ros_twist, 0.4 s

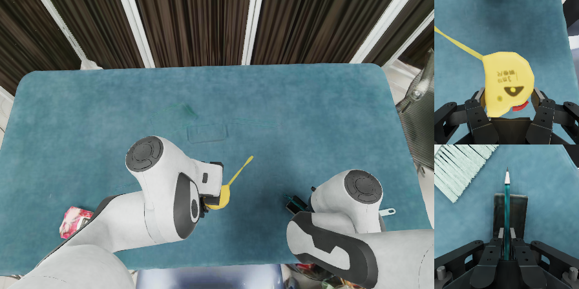R 383 -232 42, -1 0 -100, -79 62 1, 7. L 406 70 139, -3 -29 -96, -99 10 0, 60. Camera 267 44 878, 36 0 -93, 2 -100 0

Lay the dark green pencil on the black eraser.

right_twist: {linear: {x: 0.000, y: 0.000, z: 0.002}, angular: {x: 0.00, y: 0.00, z: 0.01}}
right_gripper: {position: 0.036}
left_twist: {linear: {x: 0.000, y: 0.000, z: 0.000}, angular: {x: 0.00, y: 0.00, z: 0.00}}
left_gripper: {position: 0.020}
